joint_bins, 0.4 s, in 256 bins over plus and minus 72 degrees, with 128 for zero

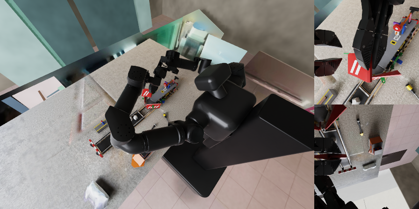R joints -57 -27 51 -91 -6 -33 72, 381 118 289, -22 83 -52, 23 56 80, 14. L joints 43 122 58 -124 7 7 -63, 460 149 302, 44 -20 -87, -46 79 -41, 26. Camera -38 468 996, 38 -36 -85, -70 -71 -1

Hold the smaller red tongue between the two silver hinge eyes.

128 128 128 128 128 128 128 0 134 132 125 131 124 130 134 49
